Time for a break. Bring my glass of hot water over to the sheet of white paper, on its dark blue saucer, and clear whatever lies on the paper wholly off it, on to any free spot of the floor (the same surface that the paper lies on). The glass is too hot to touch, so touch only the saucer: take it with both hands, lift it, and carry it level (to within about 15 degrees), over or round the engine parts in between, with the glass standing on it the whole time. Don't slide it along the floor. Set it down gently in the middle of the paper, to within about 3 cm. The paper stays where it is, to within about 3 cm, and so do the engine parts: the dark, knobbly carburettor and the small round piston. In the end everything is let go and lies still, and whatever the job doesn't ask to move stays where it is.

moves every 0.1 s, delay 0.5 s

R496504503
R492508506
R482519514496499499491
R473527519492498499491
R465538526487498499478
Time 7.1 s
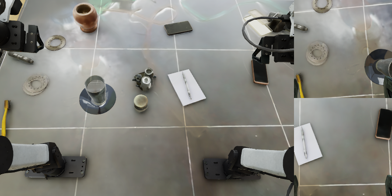C563 R595605338499588548600500501098 L419604342499587549600502498098

R462546530484499498482
R460548533483499497475
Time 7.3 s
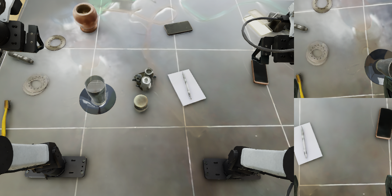C563 R595606339499588548600501502098 L419604342499587549600502498098

R459548533483499496483
R459544535485499496475
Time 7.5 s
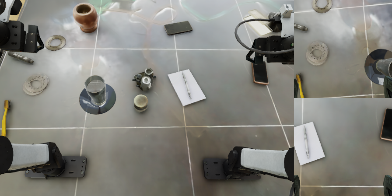C563 R591609341497589546600501505092 L419604342499587549600502498098

R458538538487499497482
R458537537488498498487
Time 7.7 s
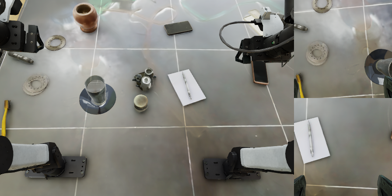C563 R584616345495593538600501509076 L419604342499587549600502498098

R457540535487498498495
R464541527492499499500
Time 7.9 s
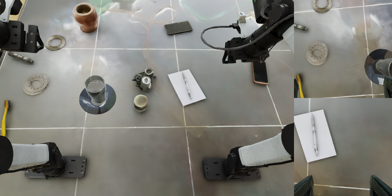C563 R576626350496597525599501512060 L419604342499587549600502498098

R469539520
R481526511
